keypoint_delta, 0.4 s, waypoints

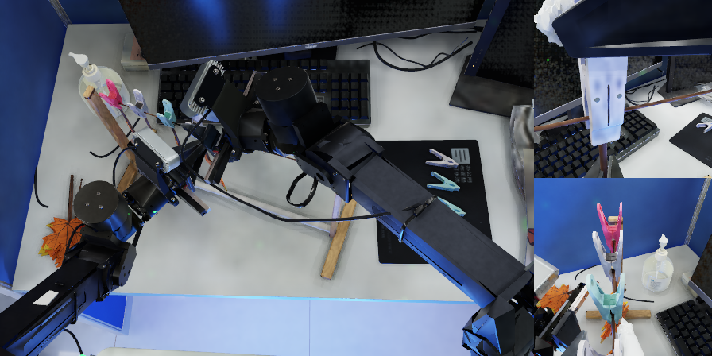R -146 672 365, -87 36 33, 36 1 93, 19. L -147 749 367, 68 2 73, 73 -1 -68, 3. Camera 987, -6 92 38, 100 6 0

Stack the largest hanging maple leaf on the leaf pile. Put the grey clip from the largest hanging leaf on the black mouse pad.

R499500500508502518494502482 L500500500497500503503500497
